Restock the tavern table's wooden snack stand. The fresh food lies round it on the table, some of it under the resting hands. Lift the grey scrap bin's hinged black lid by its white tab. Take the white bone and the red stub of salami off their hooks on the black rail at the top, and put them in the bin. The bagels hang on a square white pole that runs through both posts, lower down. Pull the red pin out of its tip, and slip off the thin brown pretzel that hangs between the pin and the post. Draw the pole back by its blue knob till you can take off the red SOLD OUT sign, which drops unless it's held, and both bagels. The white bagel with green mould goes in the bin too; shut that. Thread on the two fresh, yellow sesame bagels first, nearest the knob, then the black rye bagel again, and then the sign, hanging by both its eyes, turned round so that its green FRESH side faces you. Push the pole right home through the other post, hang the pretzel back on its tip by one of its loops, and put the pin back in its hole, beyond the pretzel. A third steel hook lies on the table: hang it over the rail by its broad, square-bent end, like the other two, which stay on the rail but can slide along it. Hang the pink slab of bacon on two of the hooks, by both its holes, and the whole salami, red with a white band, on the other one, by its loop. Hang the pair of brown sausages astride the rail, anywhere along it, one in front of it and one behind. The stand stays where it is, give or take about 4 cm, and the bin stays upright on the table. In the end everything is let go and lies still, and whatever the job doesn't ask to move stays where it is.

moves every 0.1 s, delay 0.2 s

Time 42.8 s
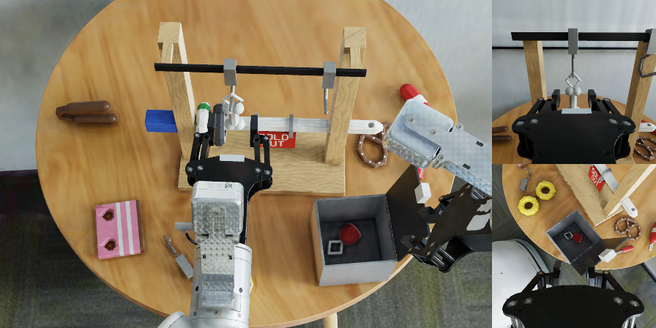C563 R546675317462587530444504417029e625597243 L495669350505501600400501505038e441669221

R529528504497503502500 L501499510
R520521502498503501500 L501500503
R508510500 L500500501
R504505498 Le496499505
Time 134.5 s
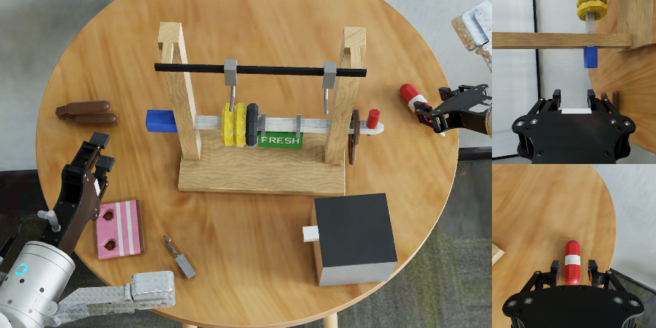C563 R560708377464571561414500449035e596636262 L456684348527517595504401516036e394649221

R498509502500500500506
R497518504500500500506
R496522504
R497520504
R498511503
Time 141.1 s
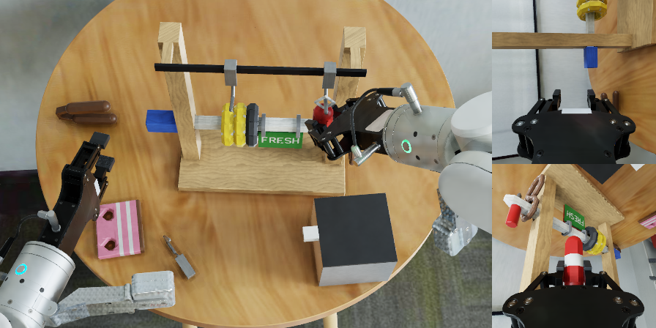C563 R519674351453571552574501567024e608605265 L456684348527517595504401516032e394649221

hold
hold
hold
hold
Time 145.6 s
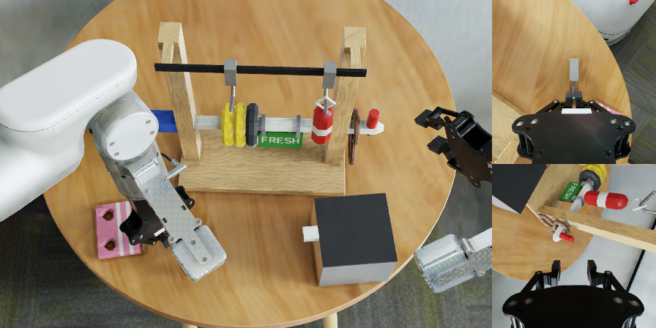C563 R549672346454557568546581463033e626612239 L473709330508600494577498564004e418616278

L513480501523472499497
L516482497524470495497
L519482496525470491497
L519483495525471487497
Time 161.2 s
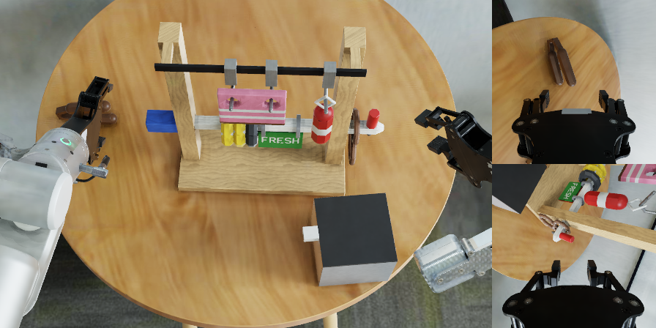C563 R549672346454557568546581463033e626612239 L449702372506569572492572431068e429661245

L496504504498493495500
hold
hold
hold
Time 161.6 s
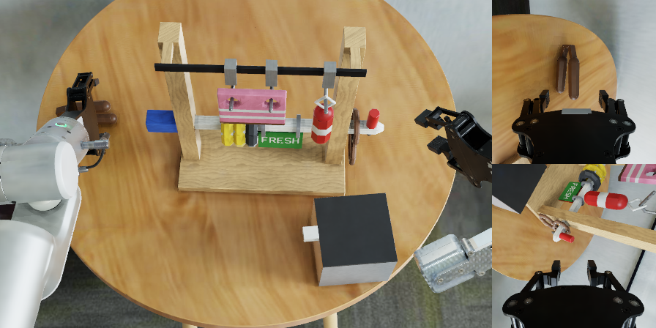C563 R549672346454557568546581463033e626612239 L447705374503571570509570429068e435660248

L499500500500500500464
L499500500500500500464
L499500500500500500475
L500500500500500500493
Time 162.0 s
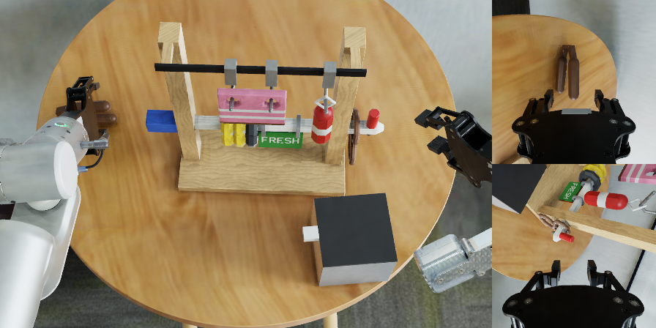C563 R549672346454557568546581463033e626612239 L447705374503571570509570429039e435660248

hold
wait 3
L500506505
L500511510
L501512511
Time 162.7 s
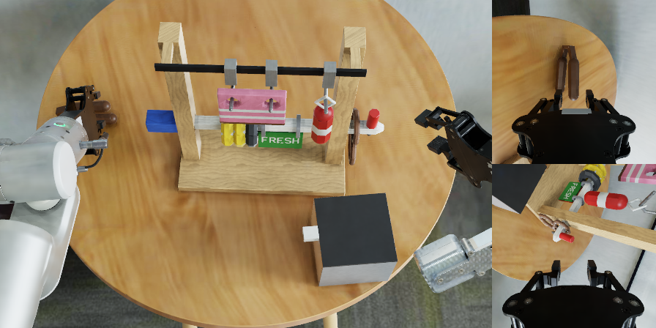C563 R549672346454557568546581463033e626612239 L447705375503571570509570429032e435659249

L501511511
L502507506
L502502502
L502500501
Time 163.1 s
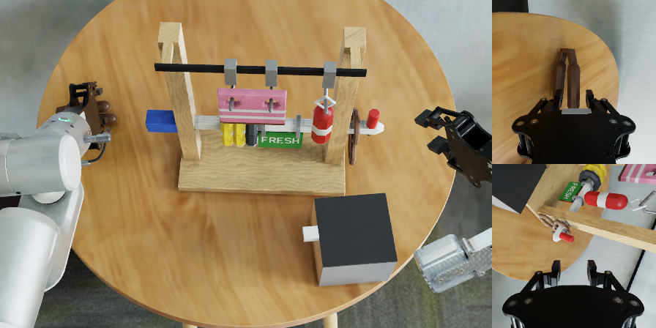C563 R549672346454557568546581463033e626612239 L446710379503571570509570429032e437658252

hold
hold
hold
hold
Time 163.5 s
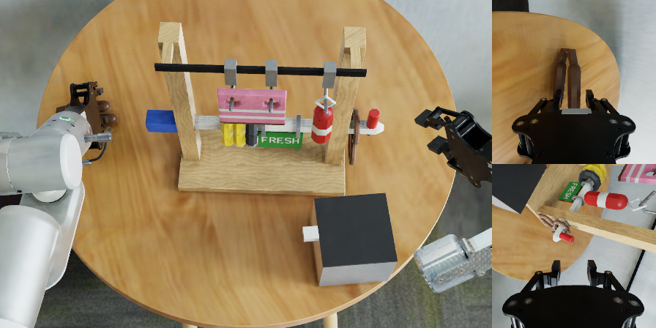C563 R549672346454557568546581463033e626612239 L447710379503571570509570429032e437657253

hold
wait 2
L500500500500500500475
L500500500500500500475
L500500500500500500485
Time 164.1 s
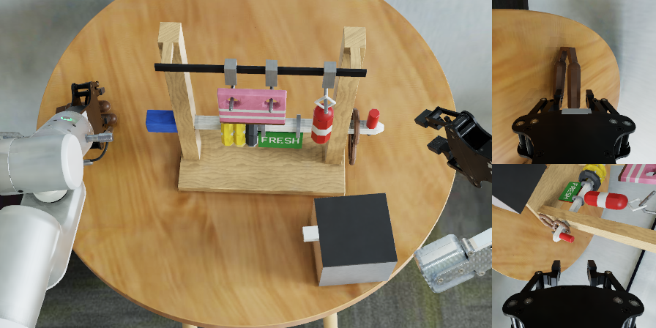C563 R549672346454557568546581463033e626612239 L447710379503571570509570429023e437657253

L500500500500500500493
L500500500500500500493
L500500500500500500492
L500492499
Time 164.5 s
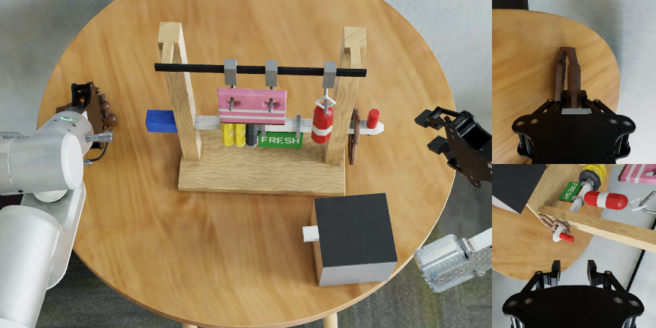C563 R549672346454557568546581463033e626612239 L447710379503571570509570429016e437657253

L499484499501501500490
L502473495505508504490
L505468489508514508490
L509461484513520513490
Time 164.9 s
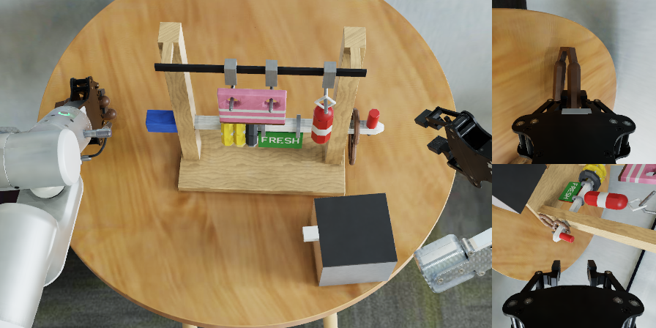C563 R549672346454557568546581463033e626612239 L448703378506569572504572430016e434658250

L513456480516524516490
L515454477518525518490
L517453475520526520490
L517453474522524521490
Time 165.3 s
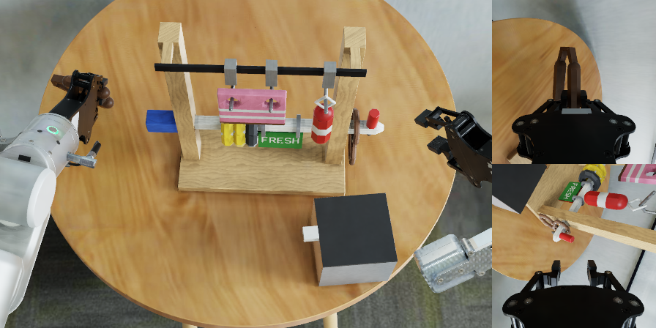C563 R549672346454557568546581463033e626612239 L453685371518554582468582453016e421660240

L517453475523522521490
L519454475524521522490
L519454475525520523490
L523457475526517523490
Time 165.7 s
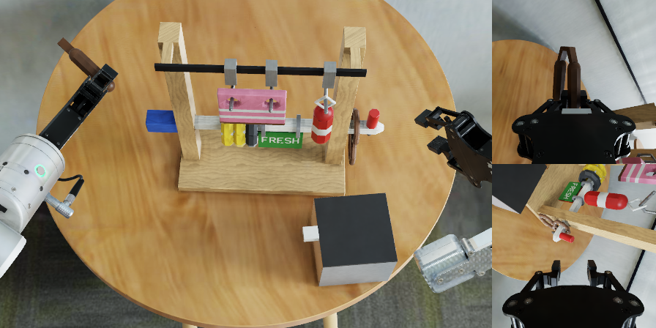C563 R549672346454557568546581463033e626612239 L460664362534531589434575499016e406656230

L525457477528516522490
L531463479528514522490
L532467482529512522490
L535479488523510516490
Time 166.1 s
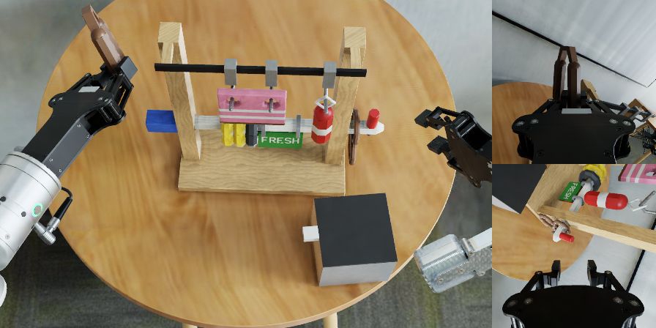C563 R549672346454557568546581463033e626612239 L470646353548508588418540541016e397650227

L532491495517506512490
L528500500511504508490
L523502502507503505490
L511501502504501502490
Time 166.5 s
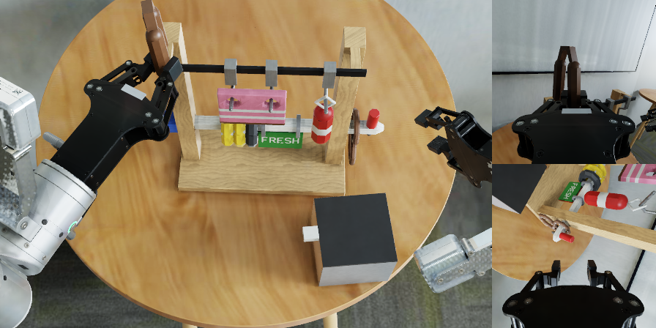C563 R549672346454557568546581463033e626612239 L483641349557494582419510557016e397649230

L503499500
hold
hold
hold
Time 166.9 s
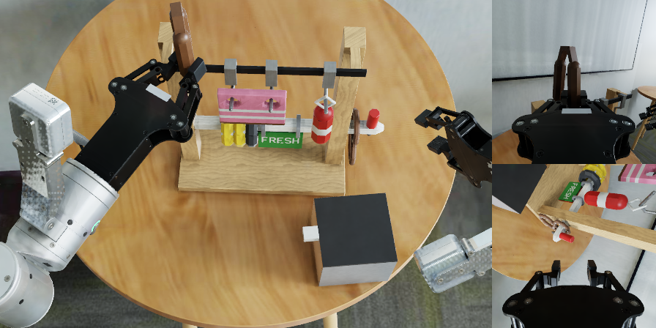C563 R549672346454557568546581463033e626612239 L486642350558493581419507559016e399650232

L500505500500499502490
L500511500500499503490
L501516500
L500518500
L501518500
L500518500
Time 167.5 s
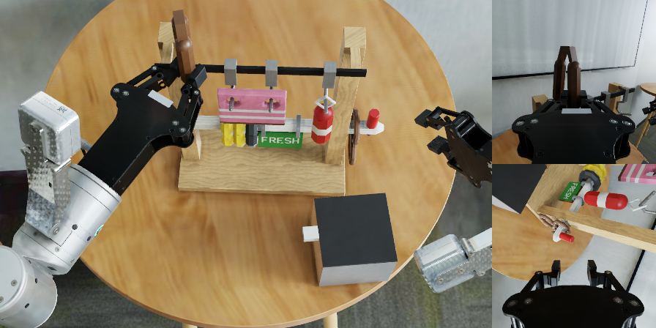C563 R549672346454557568546581463033e626612239 L486646350558494582419505558016e399651232

L500517500
L500518500499501500490
L500517501499503500490
L499517501500504500490
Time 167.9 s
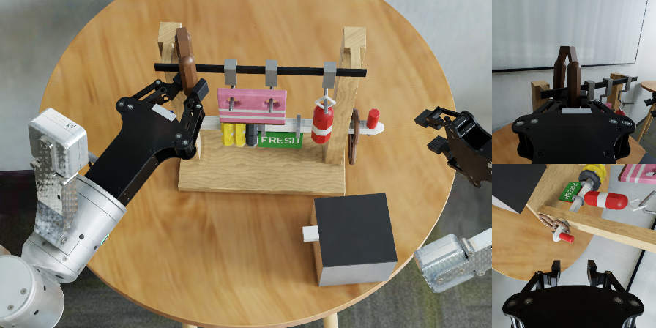C563 R549672346454557568546581463033e626612239 L486653350558494581419505559016e401652231

L499517501500505500490
L499518501499505500490
L498516502500504500490
L498514501500504500490
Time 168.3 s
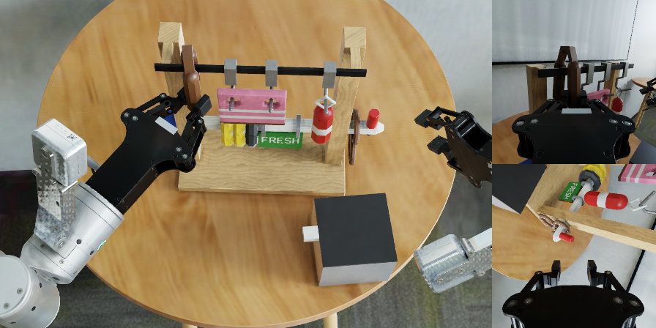C563 R549672346454557568546581463033e626612239 L486660350564494577424505564016e401652232

L499509501
L499503501
hold
hold
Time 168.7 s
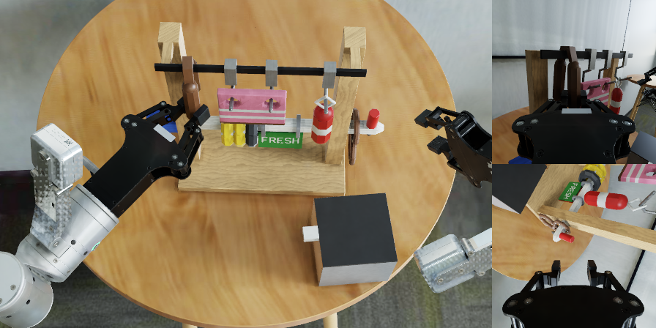C563 R549672346454557568546581463033e626612239 L486663350567494574426505567016e402652233

L500500500500500500514
L500500500500500500514
L500500500500500500511
hold
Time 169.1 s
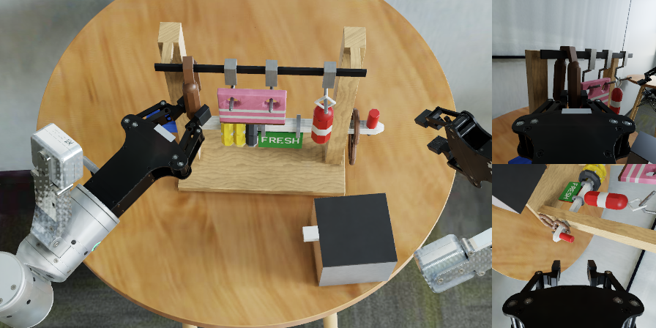C563 R549672346454557568546581463033e626612239 L486663350567494574426505567026e402652233

hold
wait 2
L495500495
L490500489
L483500488498499501500
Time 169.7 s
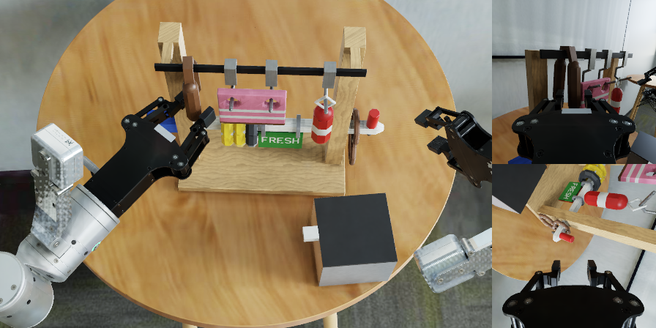C563 R549672346454557568546581463033e626612239 L485663349567494574426505567028e401652232

L480499491497498502500
L467495496494497504500
L457493498491495505500
L453489502491494507500
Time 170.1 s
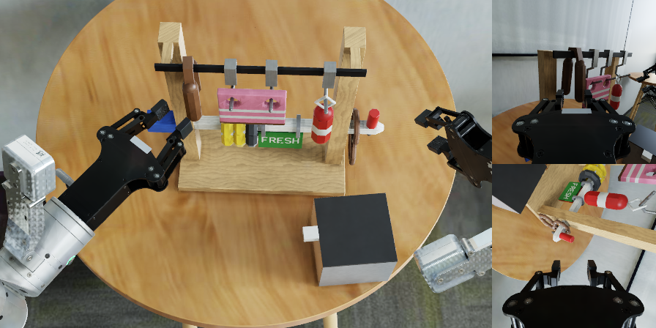C563 R549672346454557568546581463033e626612239 L476663346565500576424507565028e394646228

L458490502491495507500
L469491502494496505500
L480494501496498503500
L491498499
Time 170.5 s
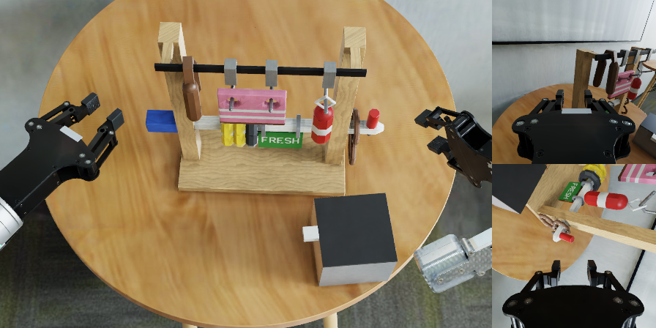C563 R549672346454557568546581463033e626612239 L459659348558515580419507558028e385637224

L497499500
hold
hold
hold
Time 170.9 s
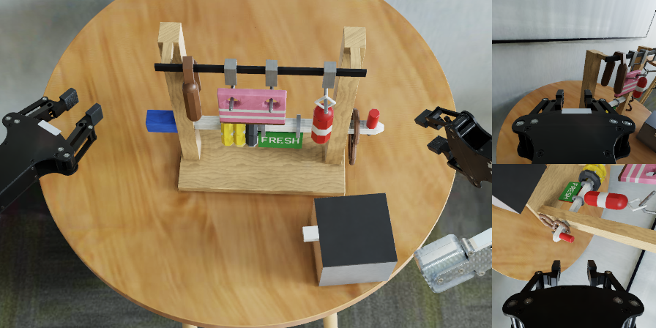C563 R549672346454557568546581463033e626612239 L456659348558517580418508557028e383634224

hold
hold
hold
hold
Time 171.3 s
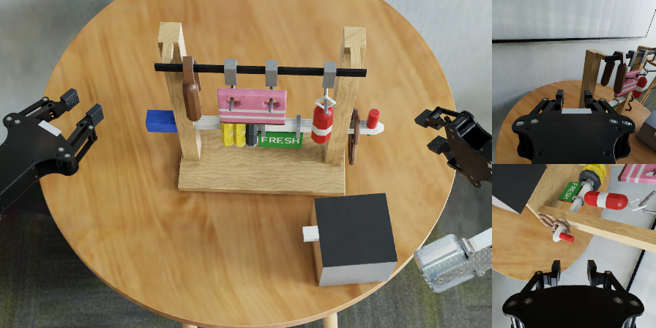C563 R549672346454557568546581463033e626612239 L457659348558517580418508557028e383634224

hold
hold
hold
hold
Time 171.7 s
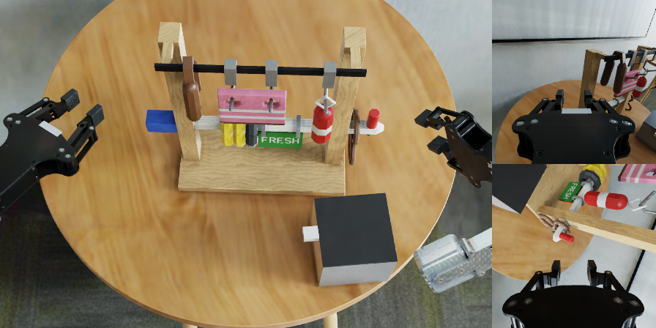C563 R549672346454557568546581463033e626612239 L457659348558517580418508557028e383634224

hold
hold
hold
hold
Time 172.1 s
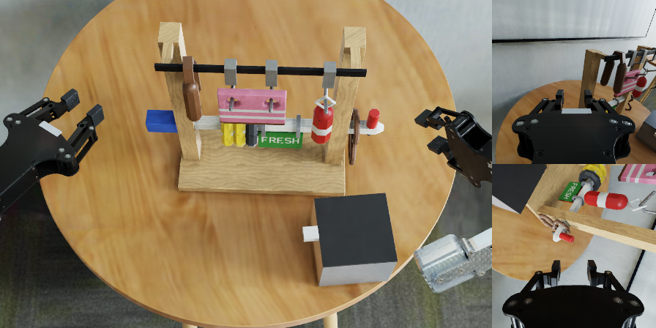C563 R549672346454557568546581463033e626612239 L457659348558517580418508557028e383634224

done
